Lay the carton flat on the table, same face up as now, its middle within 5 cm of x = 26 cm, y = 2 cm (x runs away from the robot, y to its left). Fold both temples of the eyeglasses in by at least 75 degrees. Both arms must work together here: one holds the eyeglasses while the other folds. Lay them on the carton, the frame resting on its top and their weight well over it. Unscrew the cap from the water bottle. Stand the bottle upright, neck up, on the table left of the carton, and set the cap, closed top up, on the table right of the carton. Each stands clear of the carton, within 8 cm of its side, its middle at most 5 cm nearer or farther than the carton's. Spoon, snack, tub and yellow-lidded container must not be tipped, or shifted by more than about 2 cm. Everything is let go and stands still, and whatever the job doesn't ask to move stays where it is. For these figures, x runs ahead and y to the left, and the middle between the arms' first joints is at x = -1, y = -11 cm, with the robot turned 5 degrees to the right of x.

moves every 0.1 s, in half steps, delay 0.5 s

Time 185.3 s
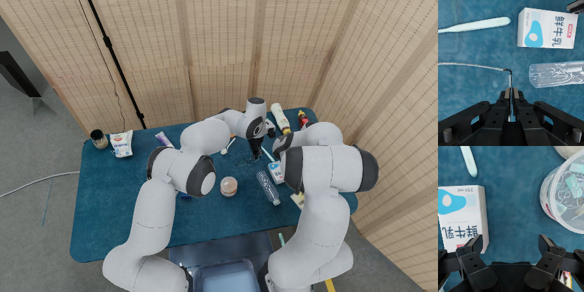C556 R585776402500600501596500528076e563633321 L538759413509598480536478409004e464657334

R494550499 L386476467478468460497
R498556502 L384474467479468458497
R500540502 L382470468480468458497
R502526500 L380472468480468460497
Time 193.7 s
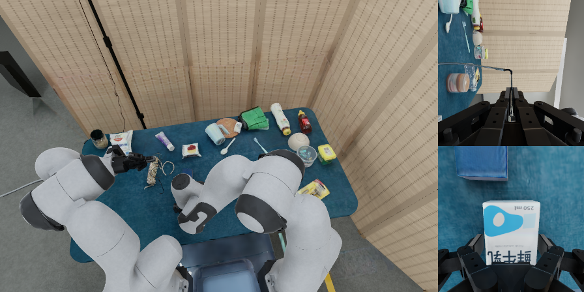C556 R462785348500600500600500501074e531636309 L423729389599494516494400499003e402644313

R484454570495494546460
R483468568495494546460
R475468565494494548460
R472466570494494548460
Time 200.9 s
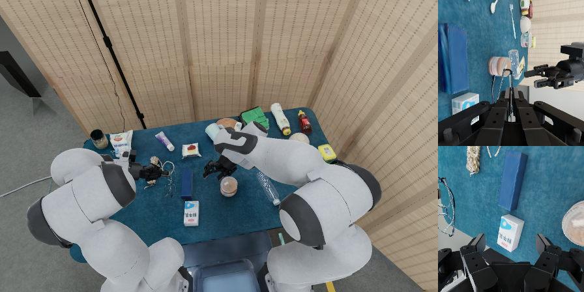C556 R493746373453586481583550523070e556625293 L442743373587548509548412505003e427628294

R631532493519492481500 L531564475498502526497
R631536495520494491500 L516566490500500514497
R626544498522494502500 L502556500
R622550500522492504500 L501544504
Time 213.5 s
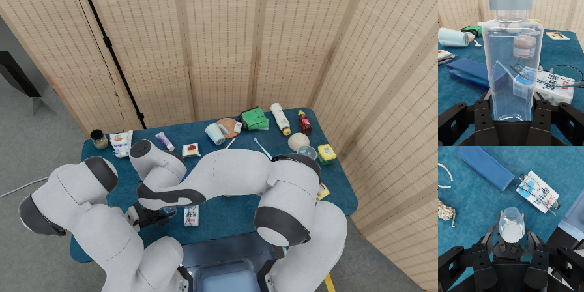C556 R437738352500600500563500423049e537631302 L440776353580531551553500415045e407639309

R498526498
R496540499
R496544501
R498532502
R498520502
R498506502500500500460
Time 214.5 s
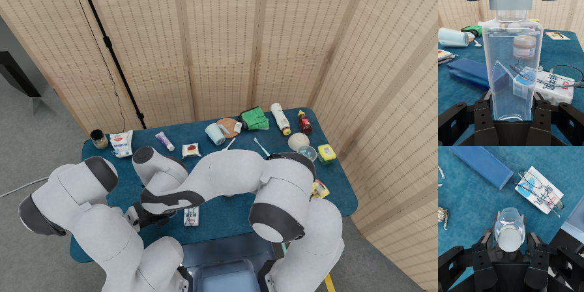C556 R437747351500600500563500422049e534633305 L439776353580531551553500415045e407639309

R500504500500468500468
R500504502500442500468
R500504502500422500490
R500504502500412500490
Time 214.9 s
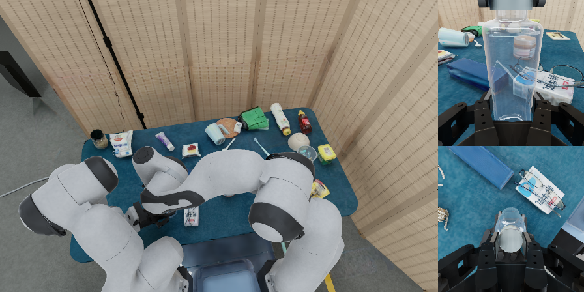C556 R437747352500600500563500422032e534633305 L440776353580531551553500415045e407639309

R498504502500408500490
R498502502500408500490
R498502502498408500490
R498498502498408500490
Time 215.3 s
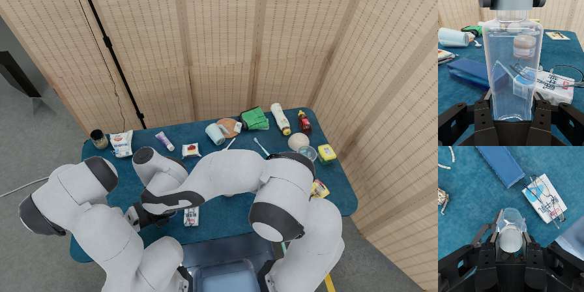C556 R437747352500600500585500447032e534633305 L439776353580531551554500416045e407638309

R498496502500408500490
R498494502500408502490
R498496502500408502490
R498498502498410502490
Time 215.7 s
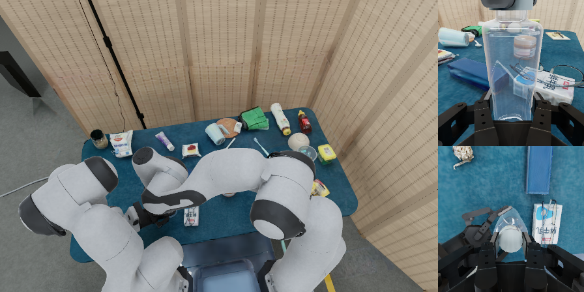C556 R437747352500600500598499521032e535633306 L439776353580531551554500416045e407638309

R498498500500412500490
R498494502500420500490
R496490501500428500490
R496482501498446502490
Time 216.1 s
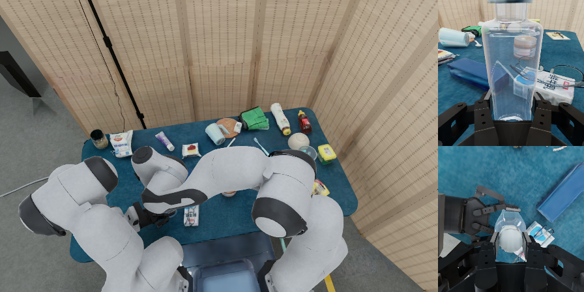C556 R437746352500600500568500573032e536633307 L439776353580531551554500416045e407638309

R496476501500458502490
R498472500500474502490
R500472500500488500490
R502480500
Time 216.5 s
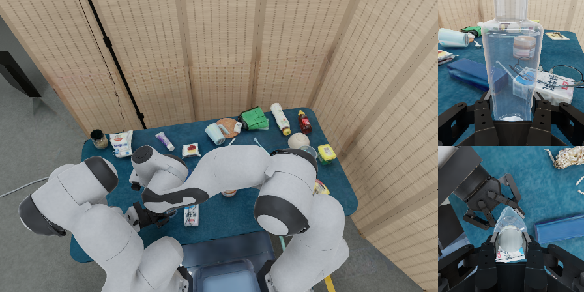C556 R437745352501600500505500600031e537632308 L440776353581530551553500415045e407638309

R500486502
R500494500
hold
hold
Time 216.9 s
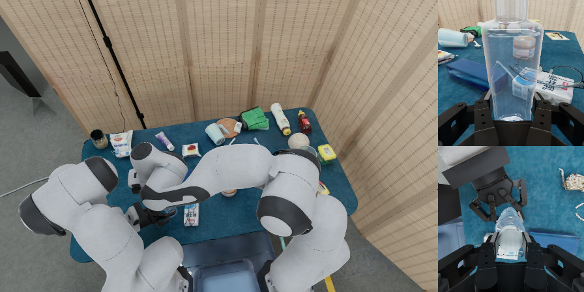C556 R437740352500600500485500599031e538632307 L440776353581530551553500415045e407638309

hold
hold
R522502502
R544506501
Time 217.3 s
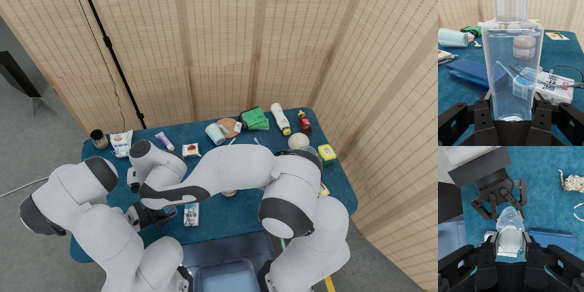C556 R437738352500600500484500599031e539631306 L440776353581530551553500415045e407638309

R593512503 L498500500500500502533
R621518504 L498500500500500502533
R639528505 L500500500500500500533
R633534504 L504496501500500498526
R609562500 L486492490500500498516
R595584503 L467486478500500500507
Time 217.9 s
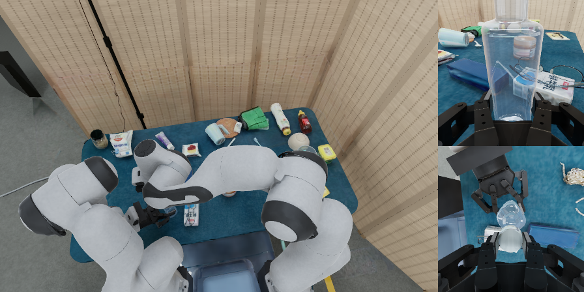C556 R446739352501600499484501599031e543629300 L440776353580531551553500415045e407638309

R554616503 L439472464
R528630505 L428462456
R503630505 L432450456
R499622506 L444442460
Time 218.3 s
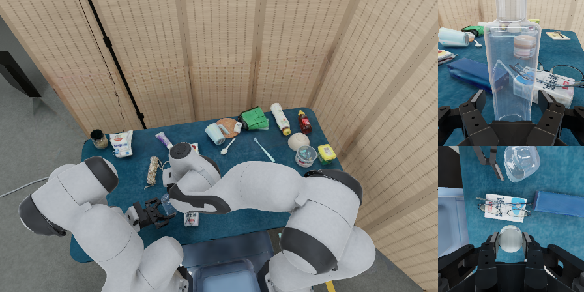C556 R473746353501600500484500599031e549625290 L439776353580531551554500416078e407638307

R499586508 L467452476
R495560503 L482466485
R495530503 L499488494
R498520502 L501494496
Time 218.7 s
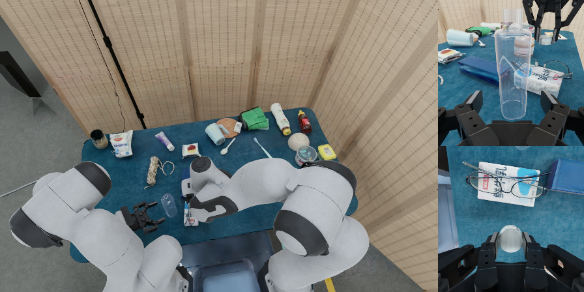C556 R481772352500600499484501599031e547628301 L425769345580531552554500416078e407635300

R498512502500500500524
R500504502500500500524
R498500502502500500524
R500500500502500500517
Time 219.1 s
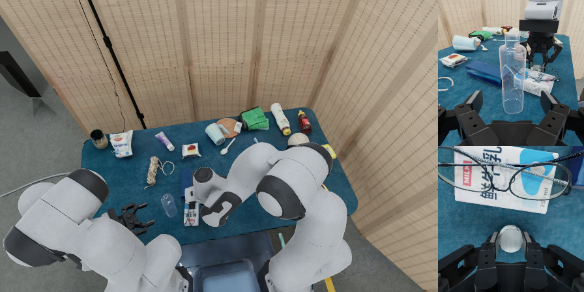C556 R481786353500600500484500599031e543634316 L420762341580531551554500416078e410631293

R500500500500500500507
hold
hold
hold
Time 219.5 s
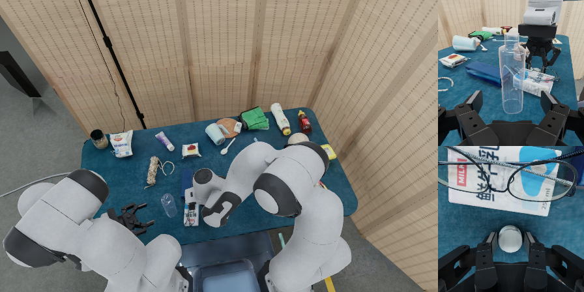C556 R481787353500600500484500599049e542635318 L420762341580531551554500416078e411631293

hold
R500476500
R500454500
R513406508500500498529
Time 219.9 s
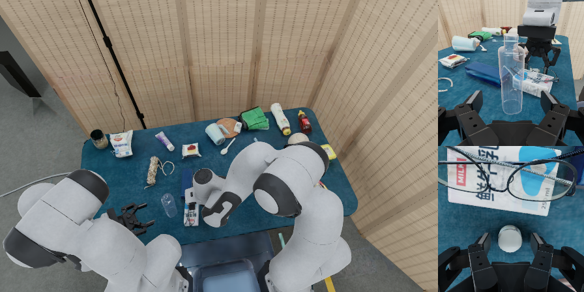C556 R481787353500600500484500599056e542635317 L420762341580531551554500416078e411631293

R524380514500500498529
R538386527500498500526
R543412531498498502516
R534454526498500502507
R523470520
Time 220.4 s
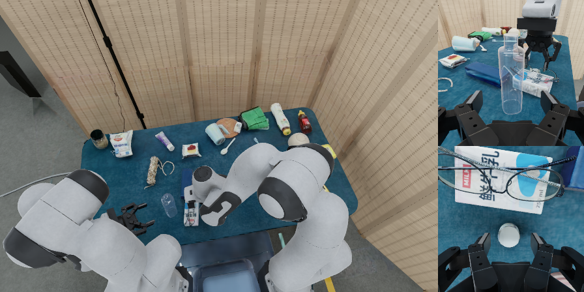C556 R481778354500600500485500599059e545631309 L420762341580531551554500416078e411631293

R503488505
R500496500
hold
hold
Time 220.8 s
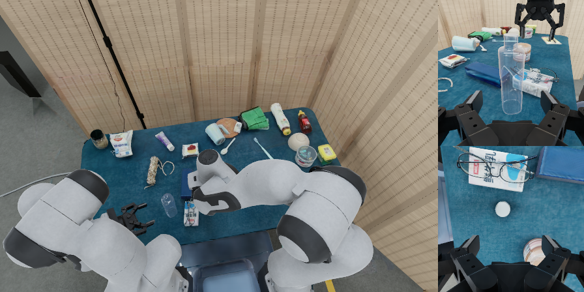C556 R490759361500600500484500599084e551625291 L420762341580531551554500416078e411631293

hold
hold
hold
hold
